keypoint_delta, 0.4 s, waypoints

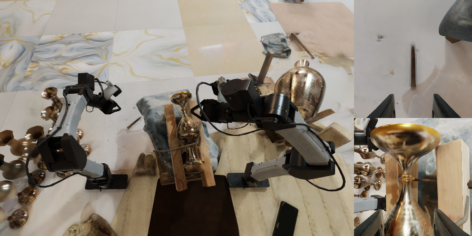R 79 515 332, -67 62 41, 73 63 26, 45. L -296 737 502, 42 84 34, 75 -10 -66, 33. Camera 942, 1 86 51, 100 -1 0

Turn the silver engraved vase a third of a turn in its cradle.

R424523522548548525561513518 L553638552468524457475526450
